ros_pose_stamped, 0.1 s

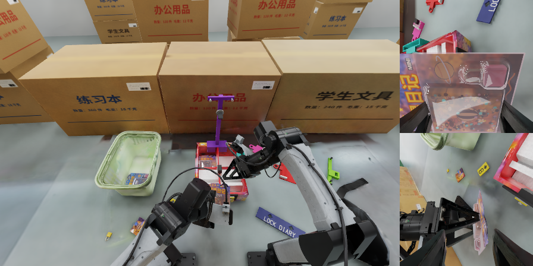R 215 -27 293, -9 76 -64, 39 -57 -72, 51. L 151 26 202, 38 -55 -74, -85 9 -51, 68. Camera -71 69 822, 68 1 -73, -1 -100 -2
right_pose: {position: {x: 0.2154, y: -0.0273, z: 0.2926}, orientation: {x: -0.884, y: -0.198, z: -0.046, w: 0.420}}
right_gripper: {position: 0.0506}
left_pose: {position: {x: 0.1507, y: 0.0260, z: 0.2018}, orientation: {x: 0.571, y: -0.737, z: 0.361, w: 0.018}}
left_gripper: {position: 0.0683}

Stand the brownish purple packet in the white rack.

right_pose: {position: {x: 0.2157, y: -0.0273, z: 0.2927}, orientation: {x: -0.884, y: -0.199, z: -0.046, w: 0.420}}
right_gripper: {position: 0.0499}
left_pose: {position: {x: 0.1570, y: 0.0095, z: 0.2052}, orientation: {x: 0.558, y: -0.737, z: 0.381, w: 0.015}}
left_gripper: {position: 0.0562}
